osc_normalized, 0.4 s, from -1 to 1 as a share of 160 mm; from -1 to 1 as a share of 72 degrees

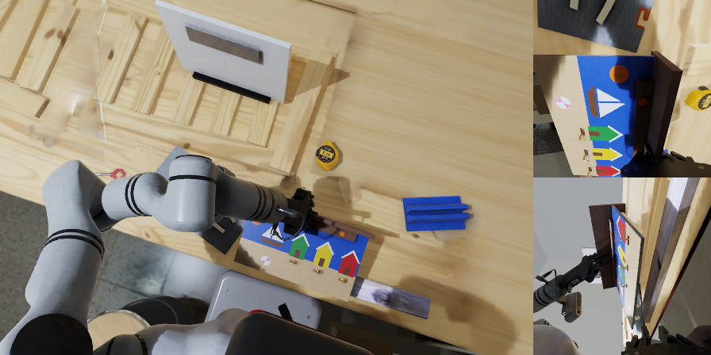R 81 -19 26, 72 69 -5, -3 -5 -100, 20. L 277 -6 110, 17 -53 -83, 98 0 20, 8. Camera 173 51 794, 21 7 -97, 32 -95 0

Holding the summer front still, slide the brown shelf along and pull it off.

[0.000, 0.000, 0.000, 0.000, 0.000, 0.000, 0.38, -0.149, -0.185, -0.087, 0.022, 0.108, 0.015, 1.00]
